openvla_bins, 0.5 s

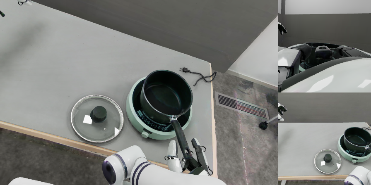R 147 167 736, -12 -96 25, 96 -5 26, 53, tips 6 34 158, 6 113 164, -11 70 90, -29 70 82, -48 72 76. Camera 801, 30 -51 -80

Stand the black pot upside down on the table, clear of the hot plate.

127 126 130 129 129 126 0 125 140 127 126 117 126 128 128 128 128 128 128 128 128 128
